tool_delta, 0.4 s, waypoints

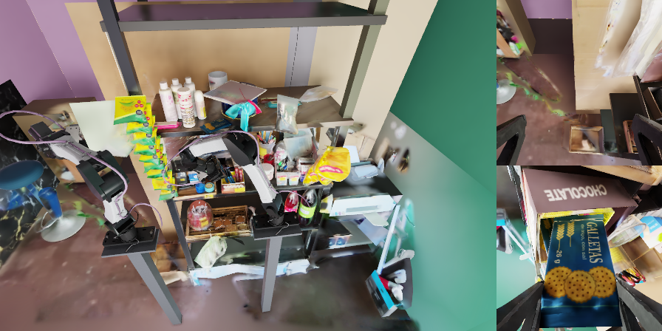R -129 754 838, 51 70 51, -39 -34 86, 60. L -687 589 798, -9 56 82, 99 -3 12, 90. Camera 1281, 0 65 76, 100 0 0

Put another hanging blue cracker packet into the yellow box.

R513498510511499490499 L500500500
